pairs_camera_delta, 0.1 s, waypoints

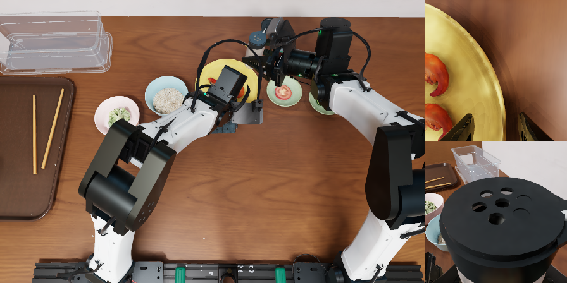R 89 -204 710, -88 -29 37, 42 -85 32, 37. L 44 -76 837, 24 -7 97, 2 100 7, 33. Camera 790, 0 -34 -94

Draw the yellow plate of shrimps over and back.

R: rotation rx=-0.4 ry=+0.3 rz=+0.1 grip=-37 | L: position x=+0 y=+5 z=+0 rotation rx=-0.1 ry=+0.0 rz=+0.2 grip=-5
